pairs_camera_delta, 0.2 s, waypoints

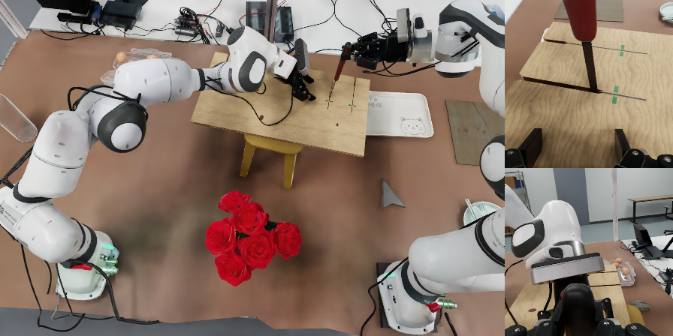R 281 -348 1030, -95 -4 31, 19 -85 50, 32. L 206 -271 1183, 72 30 62, 0 90 -44, 71. Camera 1196, 2 -44 -90

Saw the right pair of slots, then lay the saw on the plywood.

R: position x=-1 y=+4 z=+23 rotation rx=-3.1 ry=-0.7 rz=+1.4 grip=-32 | L: position x=+1 y=+5 z=+13 rotation rx=-0.2 ry=+0.0 rz=+0.5 grip=-1
